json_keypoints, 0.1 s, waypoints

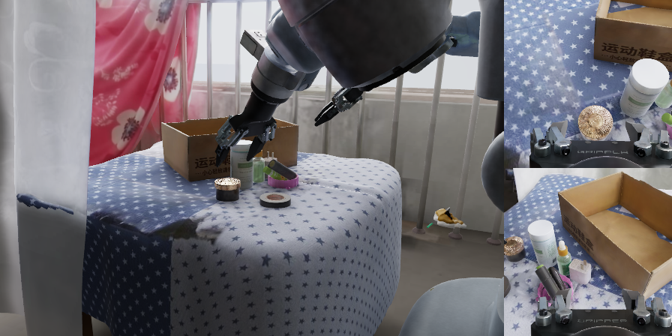R 429 -144 135, 67 30 -67, 41 -91 0, 63. L 495 109 85, 55 -20 -81, -34 -94 0, 72. Camera 38 789 298, 50 -82 -27, -85 -52 0
{"right": {"points": [347.6, -180.1, 215.5, 411.6, -106.1, 134.6, 445.6, -181.4, 134.8]}, "left": {"points": [429.0, 133.3, 182.3, 479.5, 65.7, 85.4, 510.9, 152.2, 85.0]}}

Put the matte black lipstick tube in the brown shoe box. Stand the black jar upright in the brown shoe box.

{"right": {"points": [352.1, -129.5, 209.6, 412.7, -65.6, 120.8, 449.0, -125.5, 130.6]}, "left": {"points": [429.5, 131.7, 181.9, 479.9, 64.4, 84.9, 511.3, 150.0, 84.6]}}
